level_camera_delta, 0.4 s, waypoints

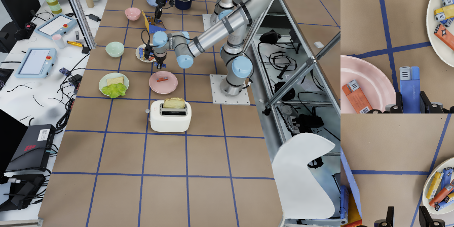R -65 851 1280, -27 89 -37, 19 -33 -93, 34. L -19 906 889, 1 94 34, 13 -34 93, 25. Camera 999, 5 87 49, 100 -5 0

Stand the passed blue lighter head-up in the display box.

R510489429481507496501 L489482555518556525475
